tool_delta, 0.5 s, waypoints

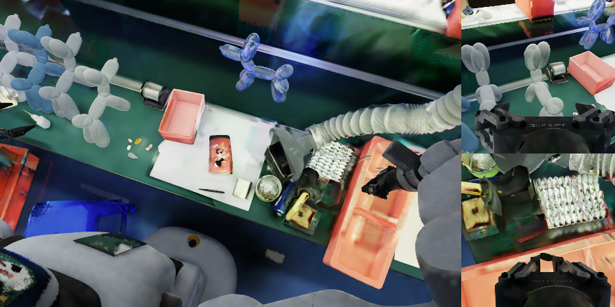R 399 805 176, -9 99 7, 65 0 76, 19. L -576 691 359, 52 60 61, 76 2 -65, 102. Camera 966, 0 94 33, 100 0 0

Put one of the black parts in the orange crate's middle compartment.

R440534533499499497496
